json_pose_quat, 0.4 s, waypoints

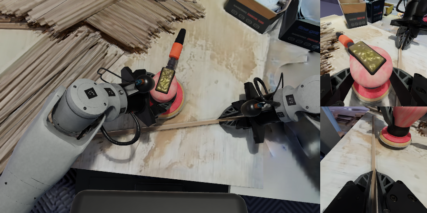R 253 -157 10, -10 70 -71, 99 15 0, 11. L 318 -10 57, 34 -64 -69, -88 -47 1, 64. Camera 110 -3 815, 21 1 -98, 3 -100 0
{"right": {"position": [0.253, -0.157, 0.010], "rotation": [0.288, -0.604, -0.701, -0.249], "gripper": 0.011}, "left": {"position": [0.318, -0.010, 0.057], "rotation": [0.207, 0.789, -0.470, 0.338], "gripper": 0.064}}

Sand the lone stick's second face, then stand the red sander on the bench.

{"right": {"rotation": [0.288, -0.604, -0.700, -0.249], "gripper": 0.000}, "left": {"position": [0.325, -0.026, 0.041], "rotation": [0.208, 0.787, -0.466, 0.347], "gripper": 0.023}}
